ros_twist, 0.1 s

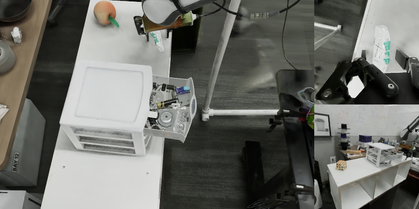R 617 -312 15, 0 1 -100, 96 29 0, 62. Camera 566 360 846, 4 -45 -89, -100 -7 0

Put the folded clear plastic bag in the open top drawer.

twist: {linear: {x: 0.000, y: 0.000, z: 0.000}, angular: {x: 0.00, y: 0.00, z: 0.00}}
gripper: {position: 0.022}
